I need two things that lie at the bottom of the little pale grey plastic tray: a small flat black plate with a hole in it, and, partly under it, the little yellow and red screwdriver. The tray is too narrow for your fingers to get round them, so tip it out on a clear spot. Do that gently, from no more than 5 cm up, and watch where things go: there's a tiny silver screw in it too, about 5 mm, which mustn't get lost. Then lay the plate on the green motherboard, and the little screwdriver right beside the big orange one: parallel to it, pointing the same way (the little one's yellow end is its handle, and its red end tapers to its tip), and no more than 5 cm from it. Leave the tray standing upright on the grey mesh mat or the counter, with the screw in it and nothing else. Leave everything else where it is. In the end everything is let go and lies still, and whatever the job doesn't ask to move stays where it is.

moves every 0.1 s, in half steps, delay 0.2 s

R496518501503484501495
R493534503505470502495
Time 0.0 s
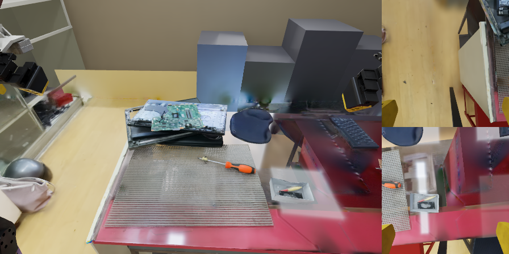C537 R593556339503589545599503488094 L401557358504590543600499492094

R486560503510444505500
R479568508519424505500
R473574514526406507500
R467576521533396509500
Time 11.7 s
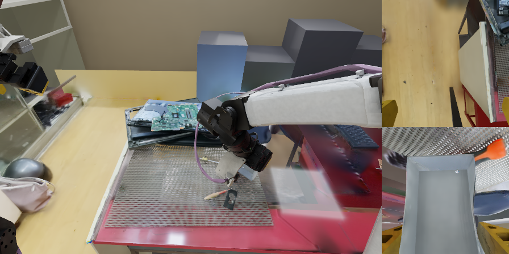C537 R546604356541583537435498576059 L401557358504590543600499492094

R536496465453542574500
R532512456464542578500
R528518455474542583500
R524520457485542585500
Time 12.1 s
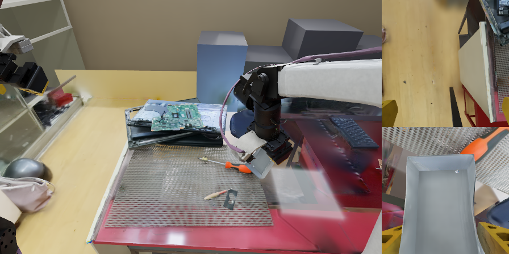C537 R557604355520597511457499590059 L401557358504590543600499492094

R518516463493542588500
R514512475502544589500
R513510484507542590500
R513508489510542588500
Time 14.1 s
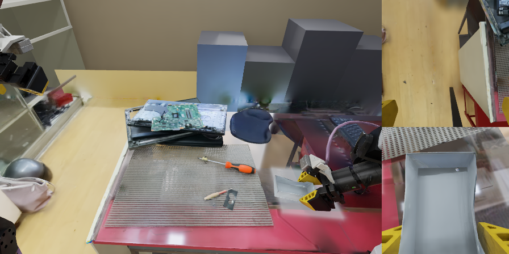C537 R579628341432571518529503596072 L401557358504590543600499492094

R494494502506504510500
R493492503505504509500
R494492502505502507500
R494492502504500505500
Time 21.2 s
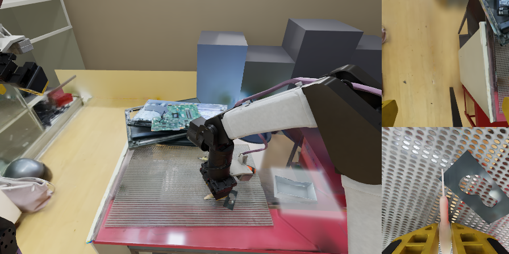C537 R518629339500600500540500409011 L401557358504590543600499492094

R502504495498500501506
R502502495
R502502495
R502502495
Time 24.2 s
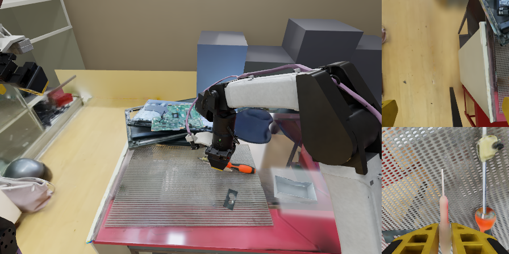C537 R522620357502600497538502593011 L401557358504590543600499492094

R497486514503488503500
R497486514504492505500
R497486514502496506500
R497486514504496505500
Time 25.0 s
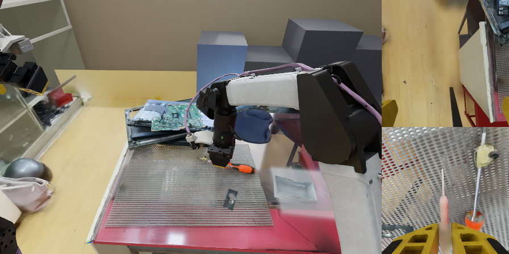C537 R523619359501600499529501596011 L401557358504590543600499492094

R498496501
hold
hold
R500518500
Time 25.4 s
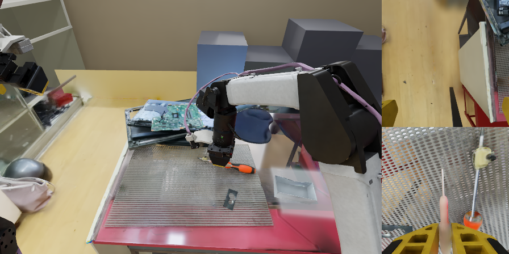C537 R523619359501600499529501596011 L401557358504590543600499492094

R502536499
R502548499
R503554497
R500552500
R500552500
R499542498
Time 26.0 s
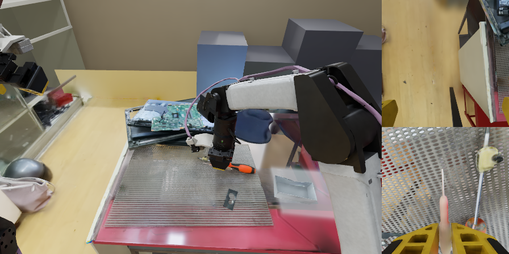C537 R523623359501600500529500596011 L401557358504590543600499492094

R501530497
R501522497497502499514
R502518495496502500509
R502518495496502500505
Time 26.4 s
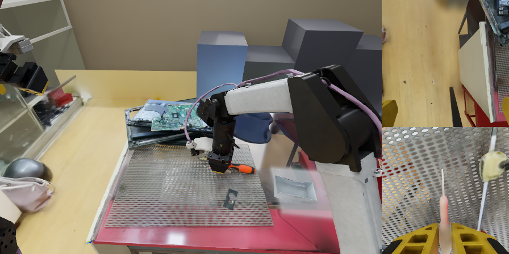C537 R523626360500600500529500596015 L401557358504590543600499492094

R502518495
R502516495
R500510496
R500506496
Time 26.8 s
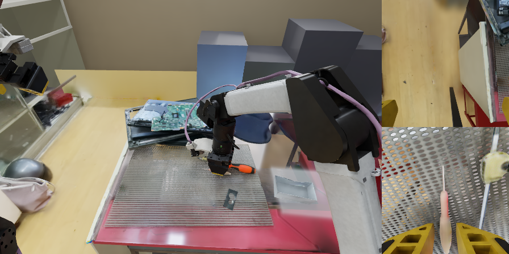C537 R523628360501600499529501596020 L401557358504590543600499492094

R501504497
R501502497
hold
hold
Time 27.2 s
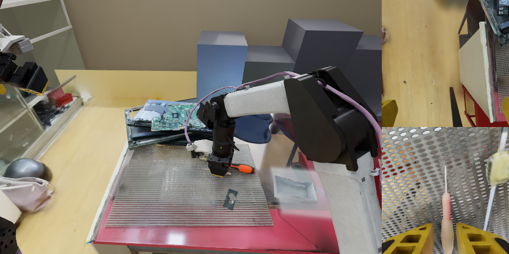C537 R523629359501600498530501596020 L401557358504590543600499492094

hold
R500468500 L526512496500502500460
R500438500 L554522490498504501460
R521392494503510503500 L598540482498506501468
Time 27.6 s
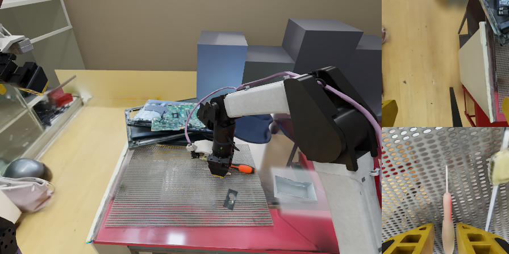C537 R523629359501600498530502596020 L401557358504590543600499492076

R541352489507520506500 L622548477500504500489
R581336471509538512500 L636554476500500500494
R609336460513552517500 L638556479503496501500
R630360444515566518540 L640558485504492500500
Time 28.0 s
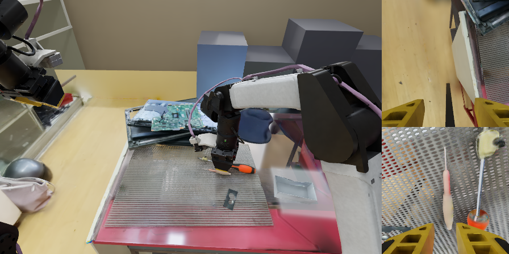C537 R528615358499600499537502593020 L423566353509592538598499479045

R638388434513572517540 L641562487504490500500
R638410434515580518540 L645566492503488501500
R637420439519586516535 L647570493502490499500
R632432443523590515526 L649570492502490499500
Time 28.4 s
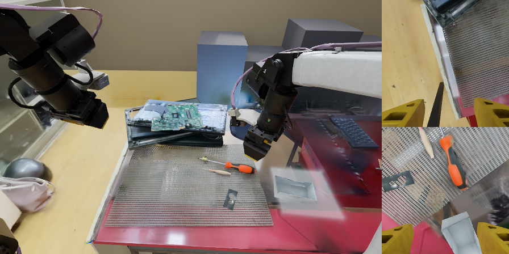C537 R552596350492599510569499573068 L448575347510593536596500472044

R626440448525588514509 L650568489504492499500
R605452455521578511500 L654564488504494499500
R591460465521566509500 L662554492505496496500
R564468478516550507500 L662552492506498493500
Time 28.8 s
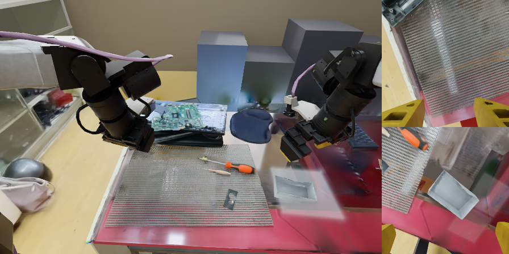C537 R575587340494597523595499532093 L473589342508594532595502468044

R547472482515536505500 L659556490504500494500
R522478491512520504500 L653566486503502497500
R509482495510510503500 L649572488502502499500
R500484500509504501500 L632580488503502501500
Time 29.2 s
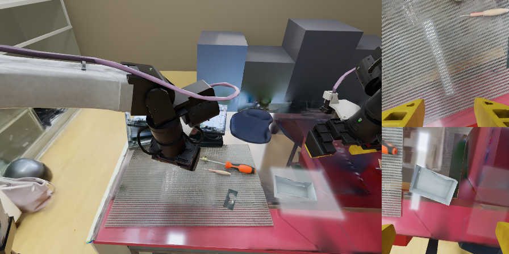C537 R584585336497596529600500509093 L500599339512594531593500464044

R498486501506502500500 L614584490
R500486500508502499500 L588578494503500503500
R500486500508502499500 L570570499
R500486500506500498500 L549554500503498503500
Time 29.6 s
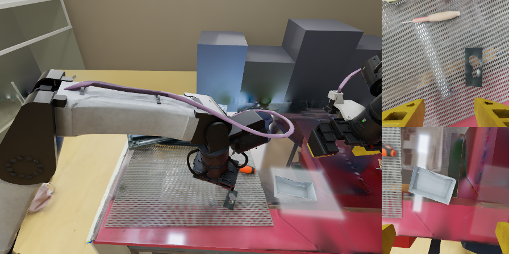C537 R584584336496596529600501508093 L521613336513595530592500461044

R501490504 L537542503
R501494504 L520526503
R501496504 L507516502
R501496504 L496512500502498506500
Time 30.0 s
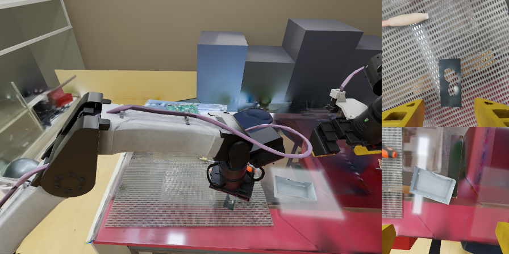C537 R584583336497595531600501508093 L529620336514594530592498461044

R501496504 L494510500502500506500
R501496504 L494512500502500506500
R501496504 L494512500502500506500
R501496504 L494512500502500506500
R501496504 L494512500502500506500
L496510500
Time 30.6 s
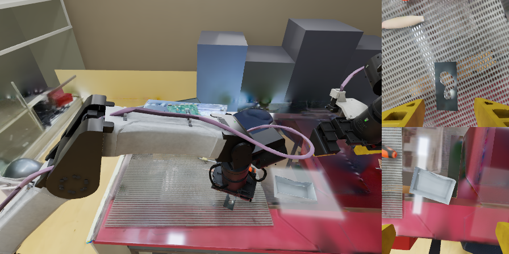C537 R584583336497595532600501508093 L529620336514594530592499461044

L496504500
hold
hold
hold
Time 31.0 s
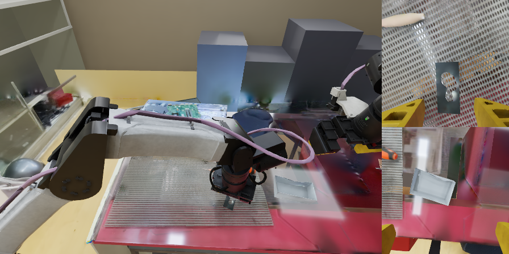C537 R584582336497595532600501508093 L528621336512594531592501461044

L502496499
L502496499
L503496501
L502496499
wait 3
L500504500
L499510498
L499516498
L497522497
L494528496
L494532496
L495528498
L499524498
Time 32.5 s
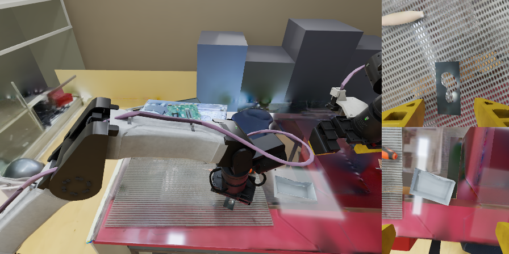C537 R584582336497595532600501507093 L528624336512594531592501461044

L499526498
L497530499
L497532499
L497534499
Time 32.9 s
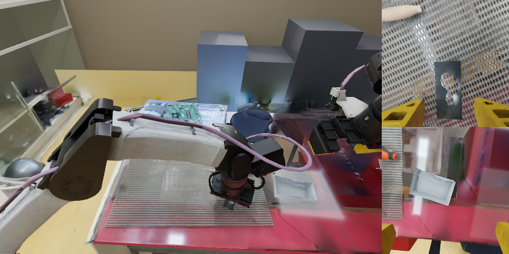C537 R584582336497595532600501507093 L528626335512594531592501461044

L496536500
L495540498
L495542498
L496542500
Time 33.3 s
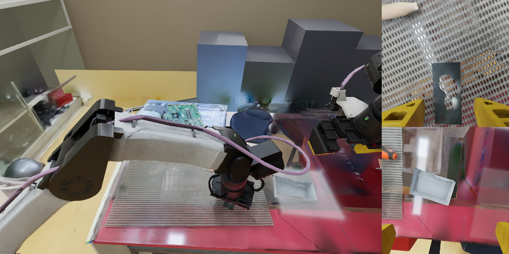C537 R584582336497595532600501507093 L528627336513594531592500461044

L493544498
L493544498
L493544498
L500500500500500500500
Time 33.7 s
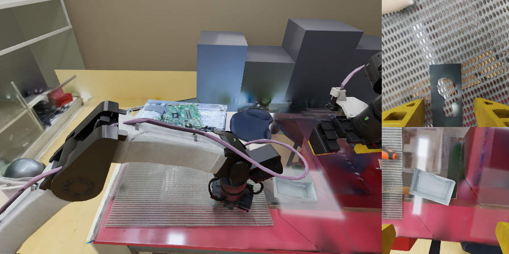C537 R584582336497595532600501507093 L529630336514594531592500461044

L500500500
hold
hold
L498506501500500500495
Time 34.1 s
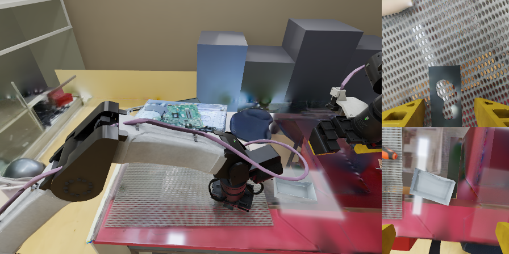C537 R584582336497595532600501507093 L529629336514594532592500461044

L497506499500500500495
L497506499500500500492
L497506499500500500492
L497506499500500500492
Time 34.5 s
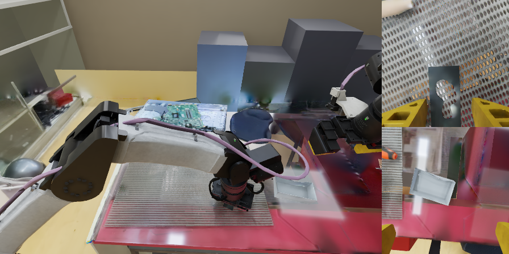C537 R584582336497595532600501507093 L529629336514594532592499461037

L497506499500500500492
L499504498500500500492
L500502500500500500492
L499502498498500501492
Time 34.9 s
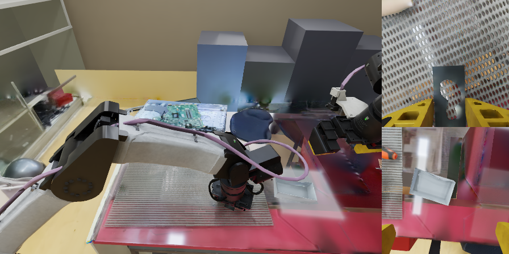C537 R584582336497595532600501507093 L529630336514594532592500461027

L499502498498500501495
L499502498498500501495
L499502498498500501506
hold
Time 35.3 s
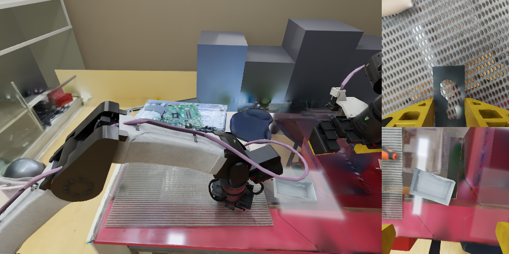C537 R584582336497595532600501507093 L529630336514594532592500461027

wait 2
L498472501
L498444501
L487408522500502500500
L476382543503504497500
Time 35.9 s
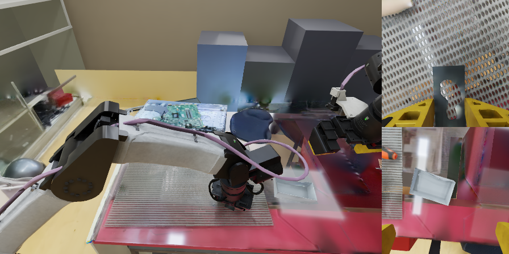C537 R584582336497595532600501507093 L528629335513594531592501461027

L450372577505508496500
L425358612507508495500
L413358636508510493500
L407376636509514495500
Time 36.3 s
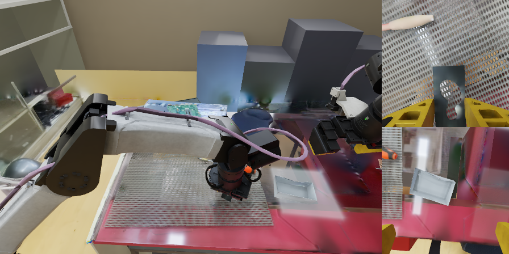C537 R584582336497595532600501507093 L524617343513594530591501460027

L405408631506518500500
L407432626504522500500
L410450629506524500500
L414452638509524495500
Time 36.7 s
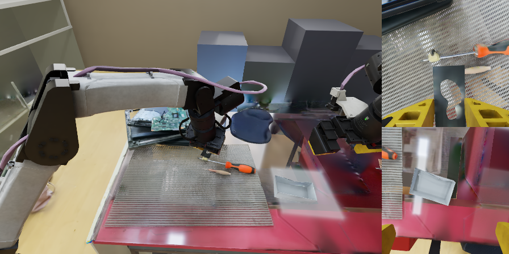C537 R584582336497595532600501507093 L508605366514594532591500458027

L426452636510522492500
L438452633513522489500
L455462616514522491500
L459488595507520495500
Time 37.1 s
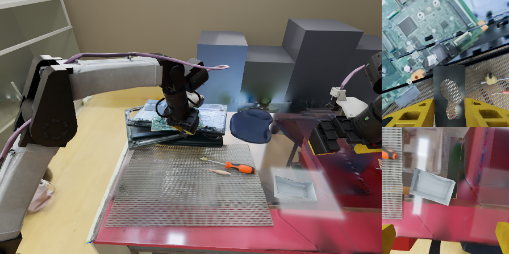C537 R584582336497595532600501507093 L493601388517593532589500454027

L473500568504518499500
L480498553504516499500
L488490530504512499500
L496482519505510496500
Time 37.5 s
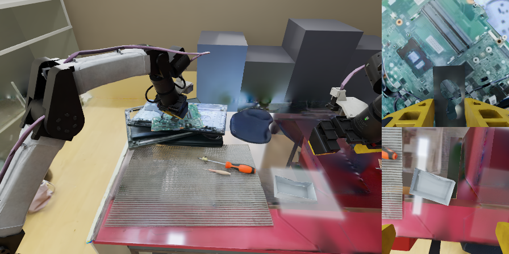C537 R584582336497595532600501507093 L487602400519593533586500449027

L501482513505506496500
L501484513505504496500
L499482513505504496500
L499482513505504496500
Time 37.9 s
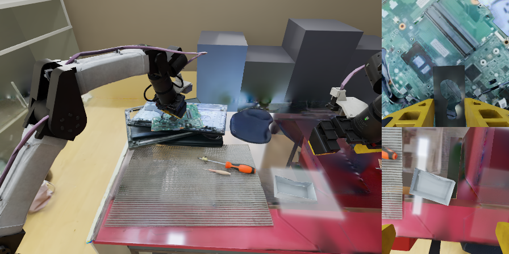C537 R584582336497595532600501507093 L486602401520593532585500447027

L499484513
L498488511
L498494507
L501496504
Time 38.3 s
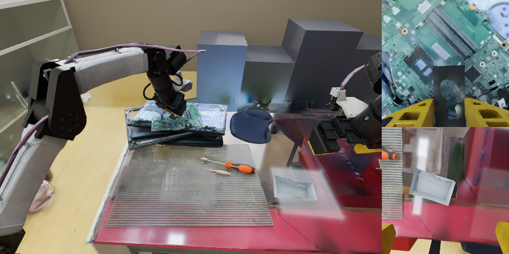C537 R584582336497595532600501507093 L486600402522592533584499446027

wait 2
L503504503500498500500
L504510505499498503500
L505516507
L503526503495498504500
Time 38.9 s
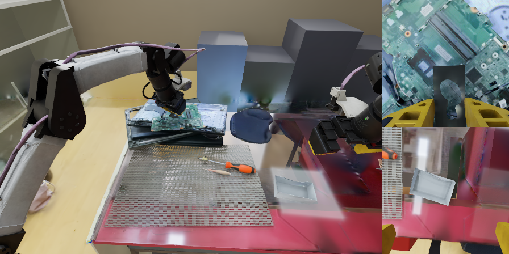C537 R584582336497595532600501507093 L487599403523591534584499445027

L499532498492498507500
L499530498492498507500
L499528498492498507500
L498528494493498505500
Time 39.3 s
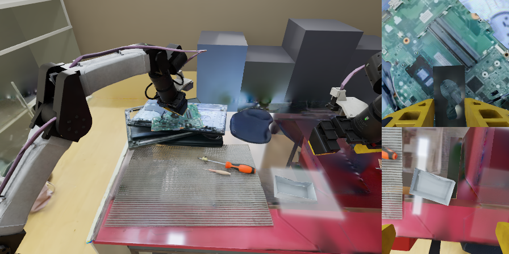C537 R584582336497595532600501507093 L488602405522592533584499445027

L495528493493498505500
L495530491495498504500
L495536491495498504500
L495532493495498504500
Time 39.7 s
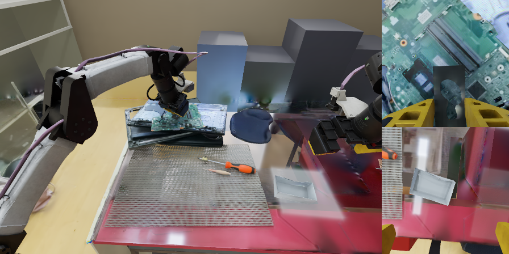C537 R584582336497595532600501507093 L488604406522592532584499445027

L499512496499498503514
L500500500500500500514
L500500500500500500509
hold
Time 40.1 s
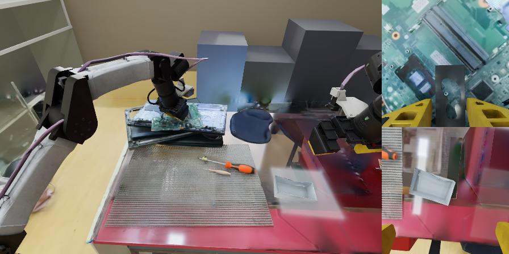C537 R584582336497595532600501507093 L488607405520593530584499445039

hold
L495476493
L491454486504500499500
L477422468506498498500
L464394450509498495500
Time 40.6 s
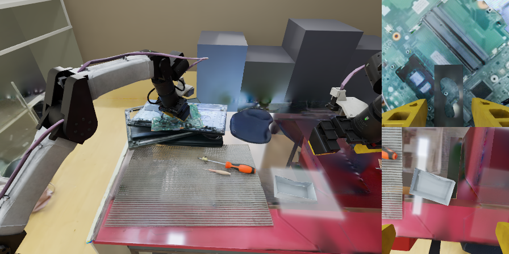C537 R584582336497595532600501507093 L488606405521593531584499445040

L453372434514498492500
L453366432519498488500
L461392442519498488540
L466420451517498489540
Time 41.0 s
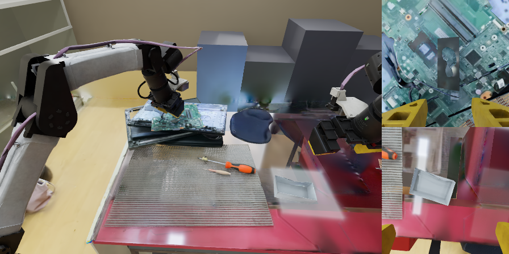C537 R584582336497595532600501507093 L481593396522592533584499445040

L476450464512498493536
L482466469509498495516
L491472482507498495508
L493478488506498498500
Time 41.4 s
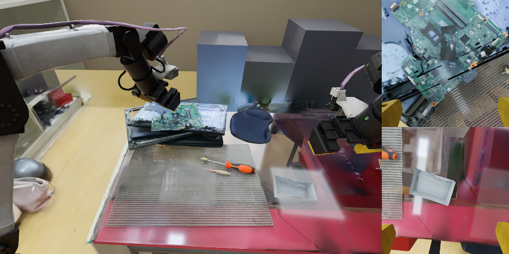C537 R584582336497595532600501507093 L477583389526589538584499445094

L497482493
L497484493
L497484493
L497484493
L497484493
L496488495
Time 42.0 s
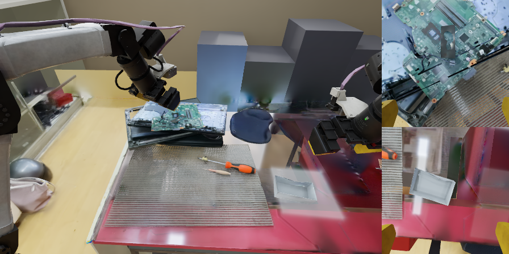C537 R584582336497595532600501507093 L476582389526588539584499445094

L499494498
hold
L502506499
L501506497
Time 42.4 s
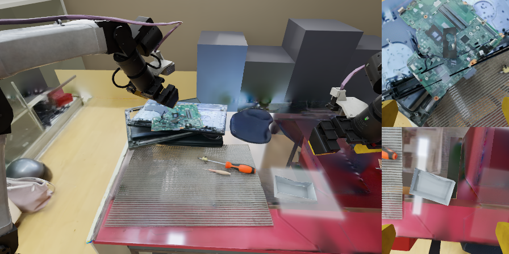C537 R584582336497595532600501507093 L475580388526587541584500446094

L501504497
hold
hold
hold
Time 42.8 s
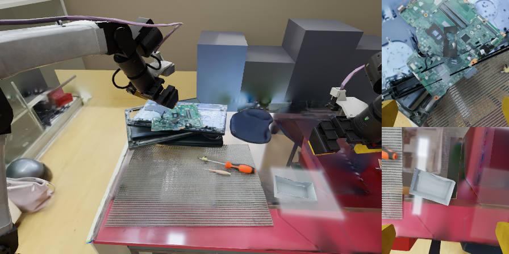C537 R584582336497595532600501507093 L475581388526588541584500446094

hold
hold
hold
hold
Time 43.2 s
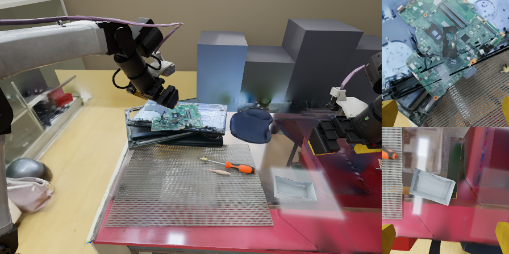C537 R584582336497595532600501507093 L475581388526588541584500446094

hold
hold
hold
hold
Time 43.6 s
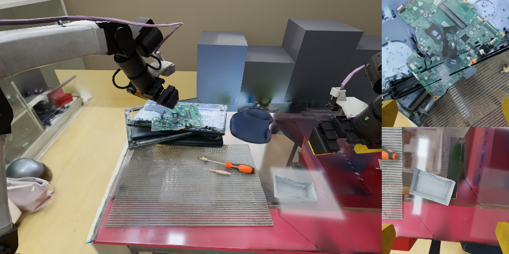C537 R584582336497595532600501507093 L475581388526588541584500446094

hold
hold
hold
hold
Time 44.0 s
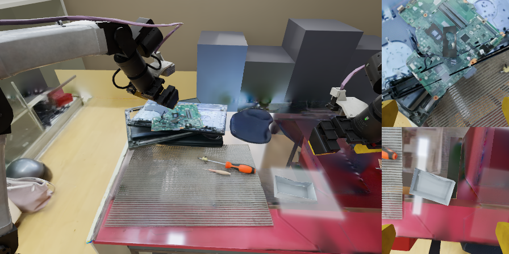C537 R584582336497595532600501507093 L475581388526588541584500446094

done
